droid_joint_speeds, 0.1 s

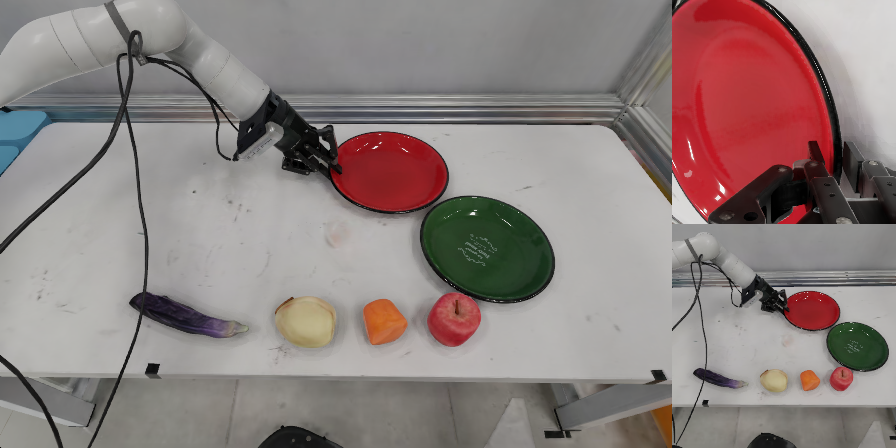R joints 21 32 173 -91 -66 -59 -119, 608 115 28, 34 -53 -78, -42 66 -63, 21. Camera 151 -165 526, 53 32 -78, 51 -86 0

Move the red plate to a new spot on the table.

[0.00, -0.01, 0.01, 0.04, 0.05, -0.03, -0.11, 1.00]
